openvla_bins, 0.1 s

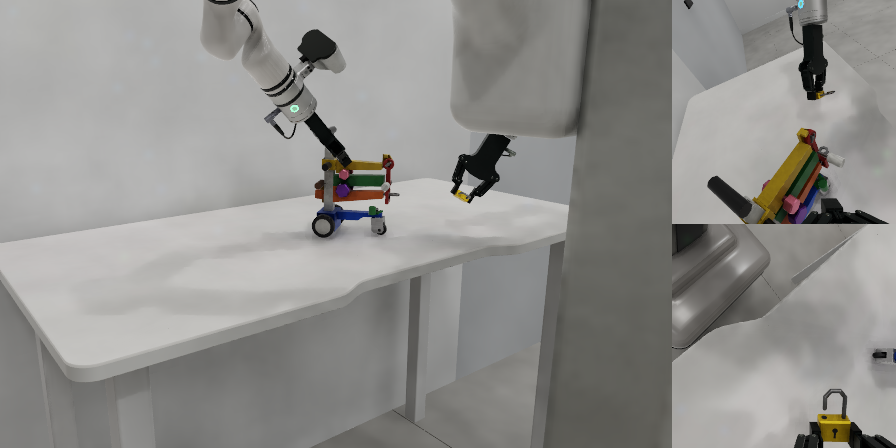R 256 -64 1207, -50 84 22, -86 -51 -4, 28. L 16 -114 1077, 51 53 68, 42 54 -73, 0. Camera 318, 0 -97 -26

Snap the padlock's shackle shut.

130 128 125 119 135 134 0 138 122 133 123 134 135 0
